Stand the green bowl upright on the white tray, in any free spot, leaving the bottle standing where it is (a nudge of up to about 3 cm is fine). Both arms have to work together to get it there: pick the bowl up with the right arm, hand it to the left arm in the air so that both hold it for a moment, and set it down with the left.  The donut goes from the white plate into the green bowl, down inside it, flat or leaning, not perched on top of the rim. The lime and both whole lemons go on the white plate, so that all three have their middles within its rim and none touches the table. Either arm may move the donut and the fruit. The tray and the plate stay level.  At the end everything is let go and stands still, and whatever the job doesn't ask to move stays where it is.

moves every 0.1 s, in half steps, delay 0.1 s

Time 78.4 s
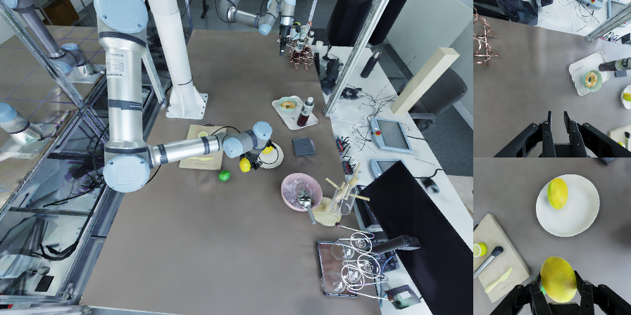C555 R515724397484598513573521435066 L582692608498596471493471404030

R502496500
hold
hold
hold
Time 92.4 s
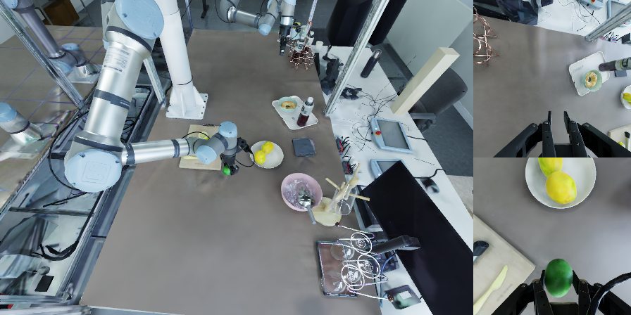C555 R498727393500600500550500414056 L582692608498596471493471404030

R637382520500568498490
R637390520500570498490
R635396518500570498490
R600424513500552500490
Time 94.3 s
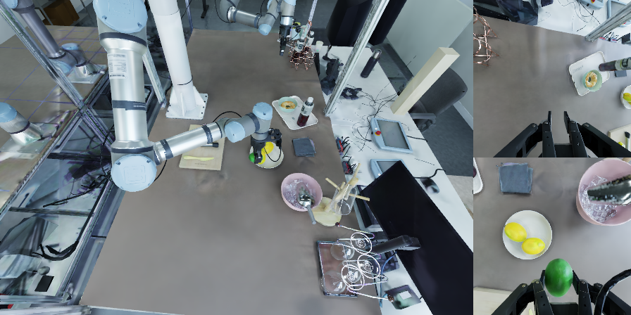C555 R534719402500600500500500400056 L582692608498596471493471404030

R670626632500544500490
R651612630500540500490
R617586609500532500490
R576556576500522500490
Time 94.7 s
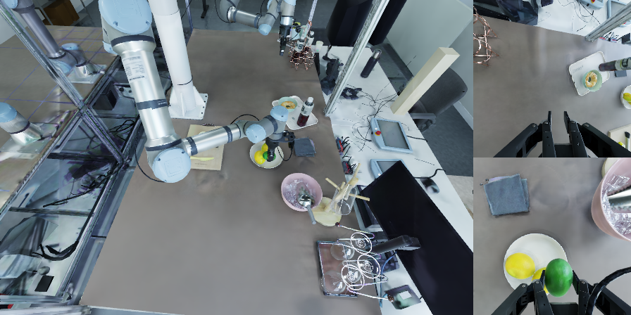C555 R553732417500600500483500401056 L582692608498596471493471404030

R543534549500512500490
R521518527500506500490
R508508516
R504504508
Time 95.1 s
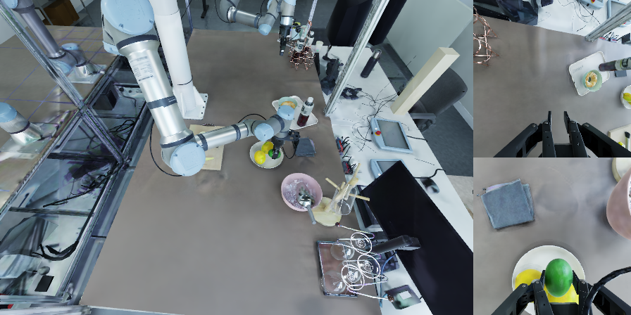C555 R557735420500600500479500402056 L582692608498596471494471404030

R500502506
R500502504
hold
hold
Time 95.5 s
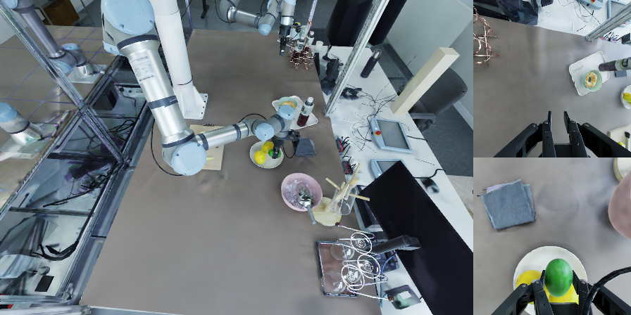C555 R557735421500600500479500402056 L582692608498596471494471404030

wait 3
R502508498
R502514496
R504520496
R504522496
R504522498
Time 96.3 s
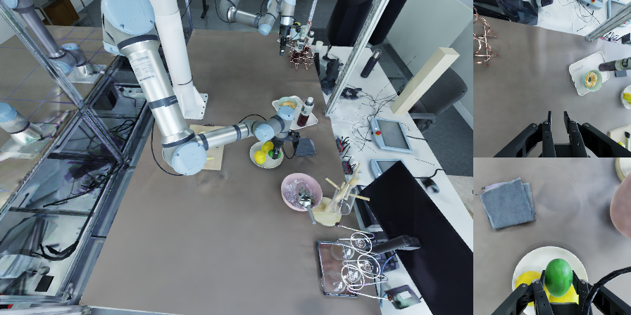C555 R557737421500600500479500402056 L582692608498596471494471404030

R502522500
R502520500
R502520500
R502518500
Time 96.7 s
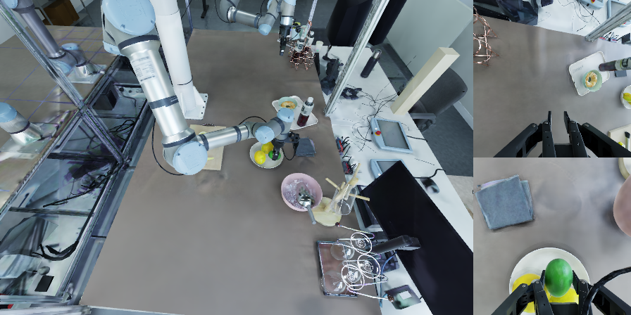C555 R557740421500600500479500402056 L582692608498596471494471404030

R500516500
R500514500
R500514500
R500512500
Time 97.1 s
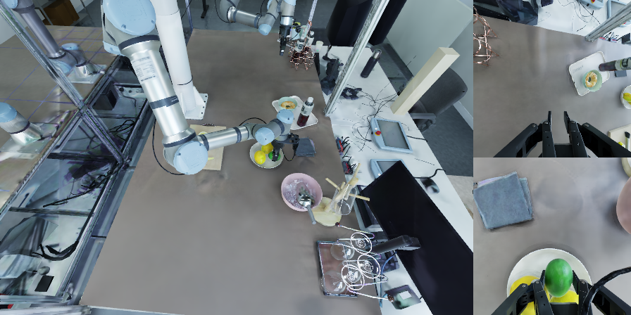C555 R557742421500600500479500402056 L582692608498596471494471404030

R500512500
R500510500
R500510500
R502508500
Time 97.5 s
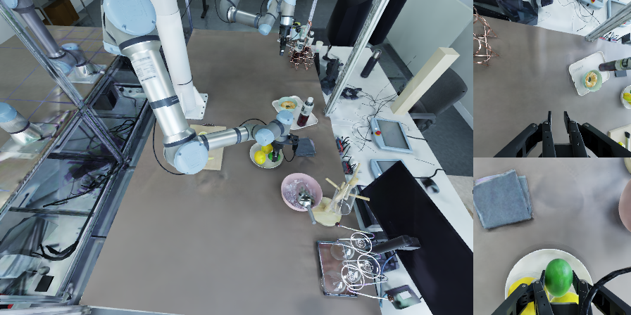C555 R557743421500600500479500402056 L582692608498596471494471404030

R502508500
R502508502
R500508502
R500508502
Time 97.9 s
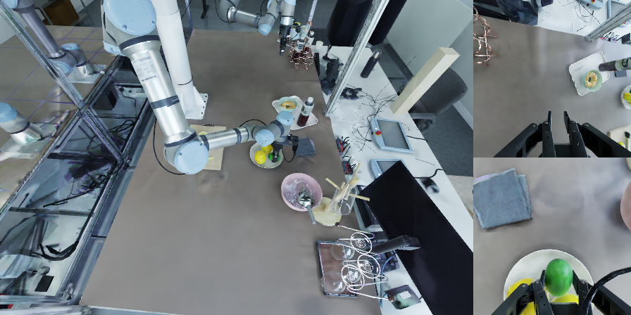C555 R558744421500600500479500402056 L582692608498596471494471404030

R500508500
R500508500
R500508500
R500506500
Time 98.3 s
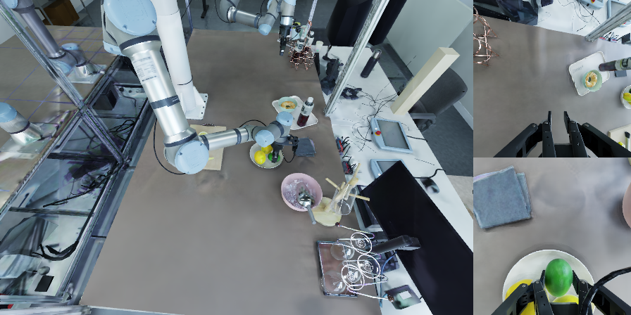C555 R557745421500600500479500402056 L582692608498596471494471404030

R500504500
hold
hold
R500500500500500500516
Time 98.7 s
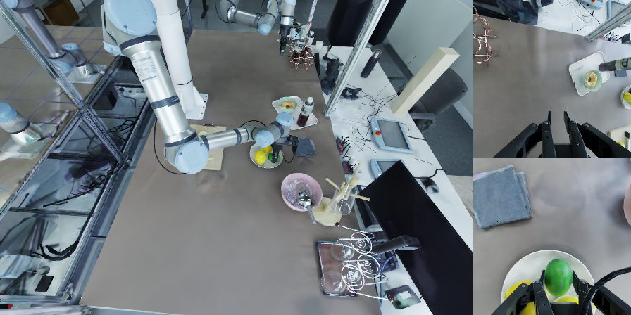C555 R557745421500600500479500402056 L582692608498596471494471404030

R500500500500500500516
R500484500500500500516
R500470500500500500516
R498438500500500500513
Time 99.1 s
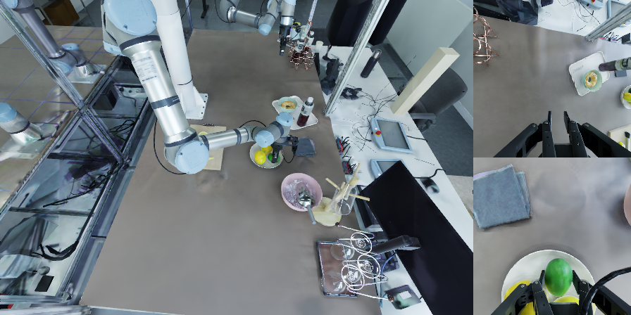C555 R557745421500600500479500402073 L582692608498596471494471404030

R498408498
R484376498
R470352499
R448350501
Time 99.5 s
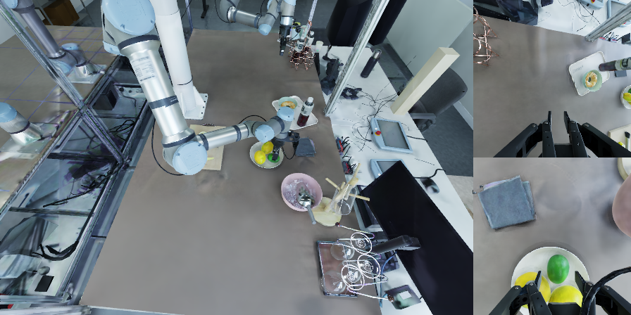C555 R556731421500600500479500402072 L582692608498596471494471404030

R430354502
R440392500
R454428499
R472458499
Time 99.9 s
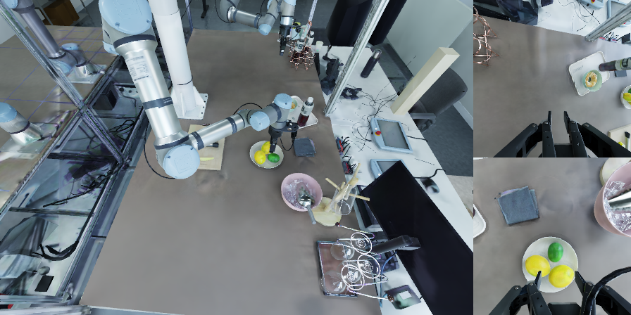C555 R549718422500600500479500402072 L582692608498596471494471404030

R486478498
R494488498
R498492496
R500496496
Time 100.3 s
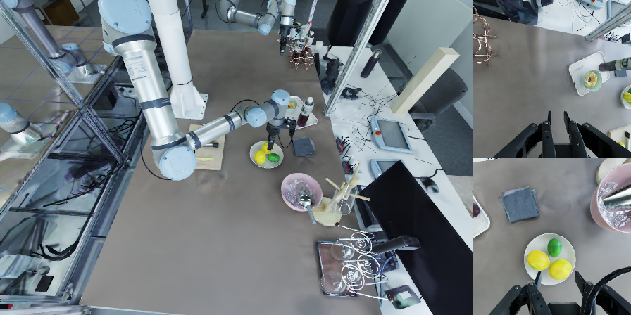C555 R548716422500600500479500402072 L582692608498596471494471404030

hold
hold
hold
hold
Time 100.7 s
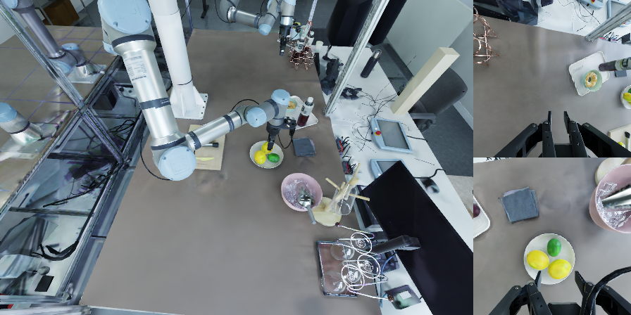C555 R548715421500600500479500402072 L582692608498596471494471404030

hold
hold
hold
hold
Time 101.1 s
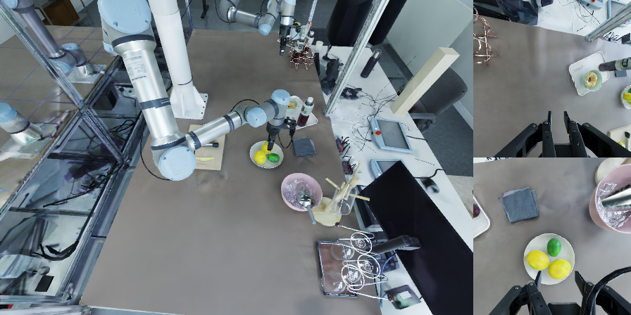C555 R548715421500600500479500402072 L582692608498596471494471404030

hold
hold
hold
hold
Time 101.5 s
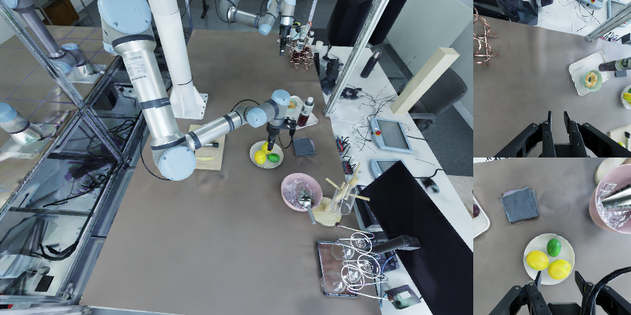C555 R548715421500600500479500402072 L582692608498596471494471404030

hold
hold
hold
hold
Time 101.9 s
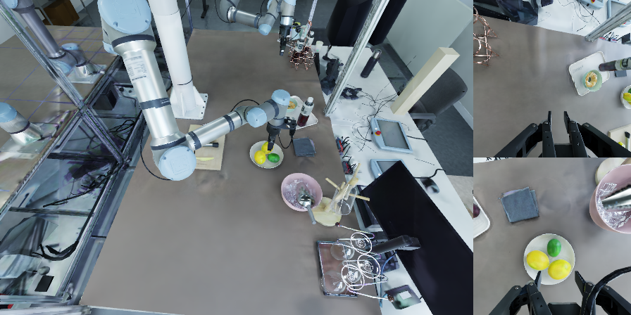C555 R548715421500600500479500402072 L582692608498596471494471404030

done
